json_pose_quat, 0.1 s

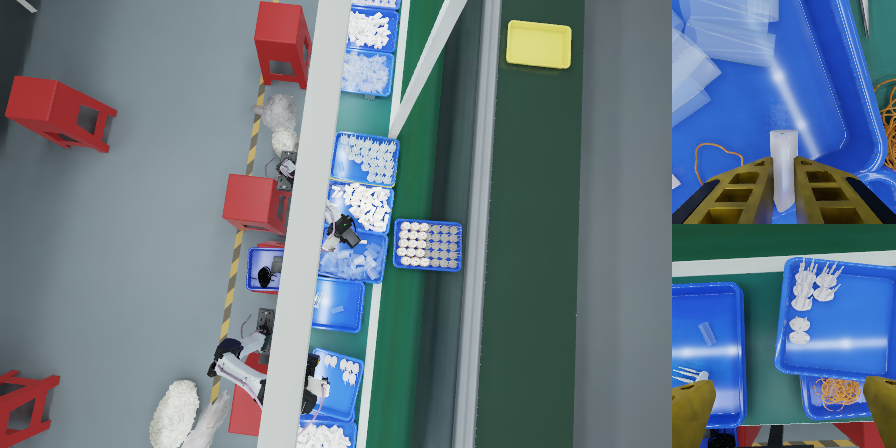R 277 -447 305, 49 -1 -87, -2 -100 0, 94. L 290 92 63, -13 -18 -98, -91 41 5, 11. Camera 303 -4 1453, -1 11 -99, 99 12 0
{"right": {"position": [0.277, -0.447, 0.305], "rotation": [0.001, 0.968, -0.009, 0.251], "gripper": 0.094}, "left": {"position": [0.290, 0.092, 0.063], "rotation": [0.102, 0.541, -0.834, 0.039], "gripper": 0.011}}

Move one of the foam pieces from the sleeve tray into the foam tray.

{"right": {"position": [0.277, -0.447, 0.306]}, "left": {"position": [0.291, 0.092, 0.078], "rotation": [0.085, 0.544, -0.833, 0.052], "gripper": 0.010}}
